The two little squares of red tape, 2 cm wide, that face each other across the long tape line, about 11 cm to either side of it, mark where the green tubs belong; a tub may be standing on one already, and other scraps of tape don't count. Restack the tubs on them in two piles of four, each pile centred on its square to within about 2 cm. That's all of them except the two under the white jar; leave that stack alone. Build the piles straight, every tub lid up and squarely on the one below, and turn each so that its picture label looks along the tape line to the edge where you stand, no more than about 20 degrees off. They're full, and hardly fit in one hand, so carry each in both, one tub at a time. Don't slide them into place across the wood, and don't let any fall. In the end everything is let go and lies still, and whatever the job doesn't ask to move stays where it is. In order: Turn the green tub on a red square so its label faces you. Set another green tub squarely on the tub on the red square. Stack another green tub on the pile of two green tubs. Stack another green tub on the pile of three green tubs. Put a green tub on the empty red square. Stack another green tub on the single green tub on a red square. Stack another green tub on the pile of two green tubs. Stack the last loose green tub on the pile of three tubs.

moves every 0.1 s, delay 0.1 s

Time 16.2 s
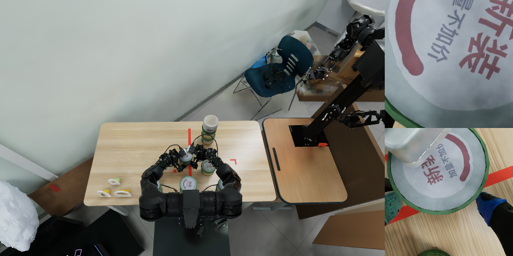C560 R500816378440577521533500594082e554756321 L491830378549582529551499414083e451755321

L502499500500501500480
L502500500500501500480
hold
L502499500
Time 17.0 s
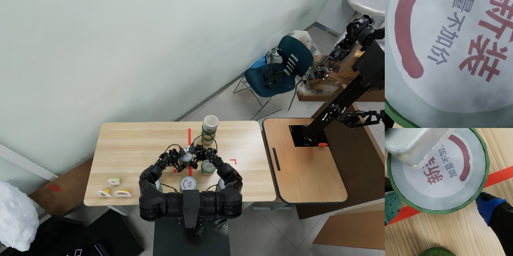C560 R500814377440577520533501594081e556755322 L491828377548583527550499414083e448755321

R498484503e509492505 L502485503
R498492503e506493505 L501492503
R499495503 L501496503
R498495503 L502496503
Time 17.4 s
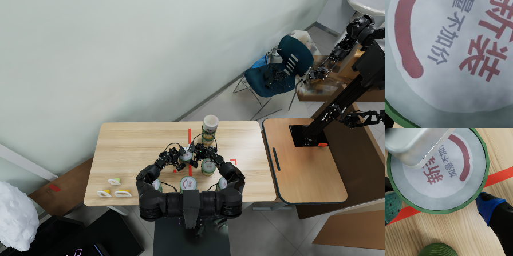C560 R500810377440577521533501594081e558753322 L491824377548583527550499413083e445754320

R499495503 L501496503
R499495503 L501496503
R498496502 L501497503
R498497502 L501498502
R499498501 L501498502
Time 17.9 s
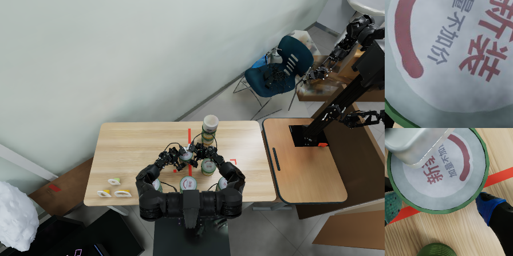C560 R500810377440577521533500594081e559753322 L491824377549583528550499414083e445754320

R499498501
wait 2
R502492500 L503492500
R505484499500499500490 L506484499500499500490
R513469498500498500490 L515469498501498499490
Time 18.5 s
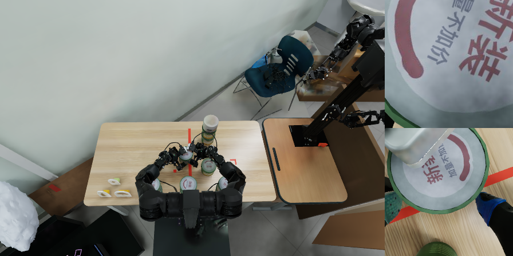C560 R500808377440577521533501594081e560752322 L491822377549583527550499413083e444753320

R520458497500497500490 L522459496501497499490
R527454494e536475495 L530454493
R530456490e538472491 L533455490
R535468483501501500490 L537468483501502500490
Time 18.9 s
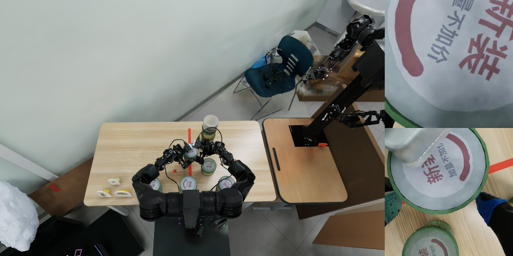C560 R510792375439577519531501595081e571746320 L500806375548583529553499415083e442753319

R538480478501503499490 L539480479501503500490
R544493470500505499490 L546493471500505500490
R548501465500506500490 L550500467500507501490
R540507469499506500490 L541507471499506501490
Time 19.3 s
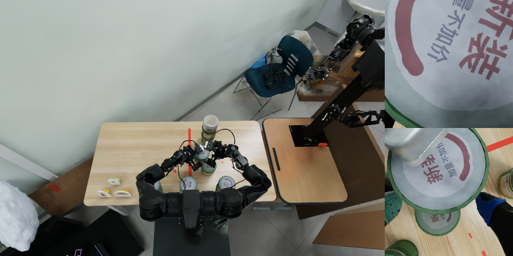C560 R529785365440576524537500593081e586736308 L520798366550582527547500412083e448754320

R530511475499505500490 L531511477499505500490
R516515487 L516515488
R507518493 L508518493
R502518498e499500503 L501518497
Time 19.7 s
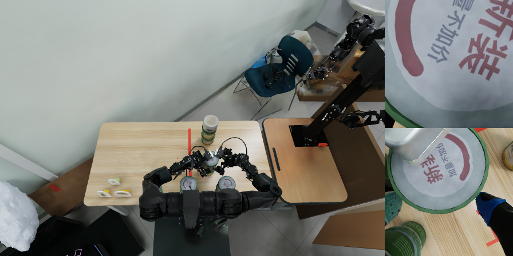C560 R537789360442577527541499591081e591731300 L529803360552582524543499410083e454757320

R501517498e499500505 L500517497
R501510499499500499514 L500510499500500501514e505506494
R501504500499500499514 L500504500501500501513e504505495
R501503499499500499510 L500502498500500501510
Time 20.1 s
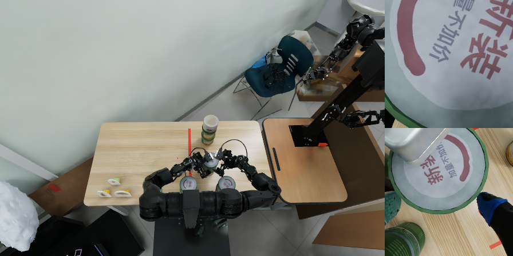C560 R537792360440575527542500591092e591731301 L529806361553581525543499410093e455758319

R504507497 L498504497
R504507496 L498505497
R504507496 L498505497
R503505497 L499503497
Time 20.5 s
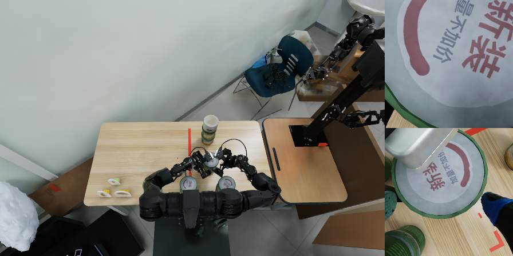C560 R536791360440575527542500591093e591732301 L529806361553581525543500410094e455758319

R503504498 L499502498
R502503499
R501503499
R500502499
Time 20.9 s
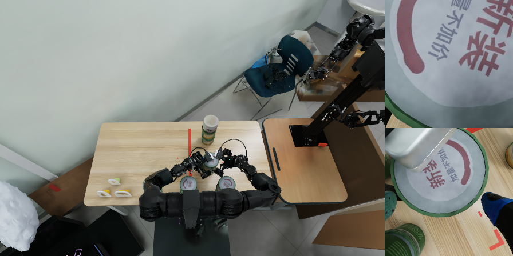C560 R537792360441576527541500591093e591732301 L529806360552582525543500410094e455758318

hold
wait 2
R505496498 L495496498
R509491495 L491491496
R510484493 L485484496499496499500
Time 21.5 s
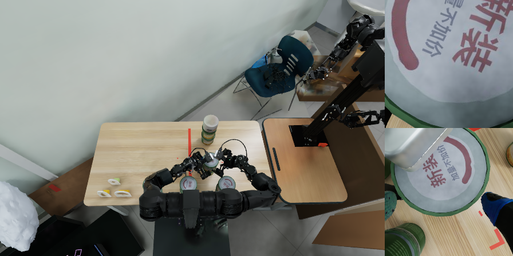C560 R538792359442577526541500591093e591731300 L528806359552582524542500409094e454758318

R504477492502499500500 L483478496497493498500
R491474491503497500500 L477470495497492495500
R480474489503497500500 L472465494498492493500
R464478486502496502500 L459464493500492490500
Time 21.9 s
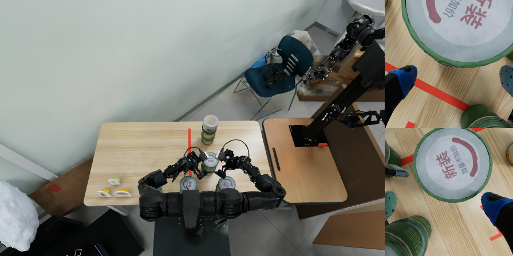C560 R537785355441577526540500592093e593726297 L520796357553581526550495414094e445757314

R456482483502496502500 L451463491502493486500
R449488480501496502500 L442470488505496485500
R444492479500495503500 L441475485507499485500
R445497479499495504500 L440484481507501487500e451455446
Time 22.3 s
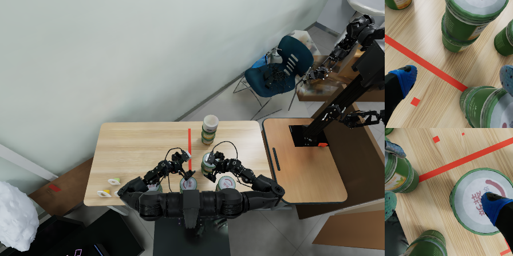C560 R521780347439576525537499593093e592729299 L500783352566568533555488417094e425750300

R448498480500495503500 L442490481508503488500e462446454
R452501481500496502500 L444496479508504489500
R451502480499495503500 L442500479508503492500
R460503484499496502500 L449503481505502494500
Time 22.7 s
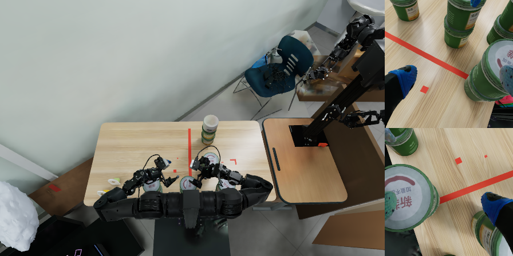C560 R501780339436574521532501595093e585740307 L479778343579548538548491413094e411730284

R466503486500497502500 L457504483504502495500
R474505489500498501500 L466503487503502496500
R478506489499497501500 L471504488502501498500
R478508491500498501500e479519500 L469503487503501497500
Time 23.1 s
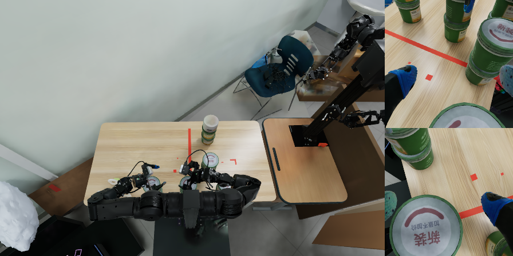C560 R487781333433572517527502596093e574750312 L463778336585537538543494410094e409717283

R474510490500497501500e475523498 L464504484503501497500
R465513485499496501500 L454508478502500499500
R460517485500495501500 L447510472502500500500
R461518483500495501500 L450515473501500502500
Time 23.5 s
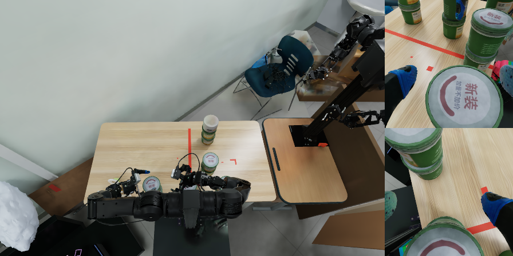C560 R474786327431571514521501598093e563758311 L447780326587531538541496409094e409716283

R466517486500496500500e467520488 L457518477501499504500
R476513490500497500500e474517483 L470516484502498503500
R484510492499498501500 L478512490501498503500
R493505499 L489505497
